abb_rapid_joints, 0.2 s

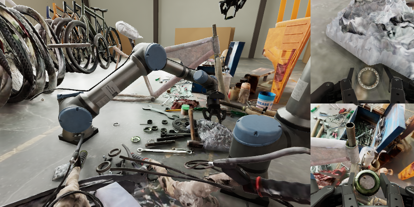R joints -56 -83 -78 -68 71 1, 587 -258 601, 69 7 -72, 33 -91 24, 44. L joints -128 -149 -54 -100 53 135, 366 -276 19, -71 -21 -67, -29 96 1, 50. Camera -500 -259 477, 85 36 -38, 38 -92 0
T_ROB_R: MoveAbsJ [-55.8,-83.0,-78.4,-68.2,70.7,0.6], vmax, fine, tool0;
T_ROB_R: g_MoveTo 44.4;
T_ROB_L: MoveAbsJ [-128.2,-148.6,-54.1,-99.5,52.6,134.7], vmax, fine, tool0;
T_ROB_L: g_MoveTo 50.1;

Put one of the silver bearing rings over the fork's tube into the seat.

T_ROB_R: g_MoveTo 4.4;
T_ROB_L: MoveAbsJ [-128.2,-148.7,-54.1,-99.4,52.6,134.7], vmax, fine, tool0;
T_ROB_L: g_MoveTo 50.9;
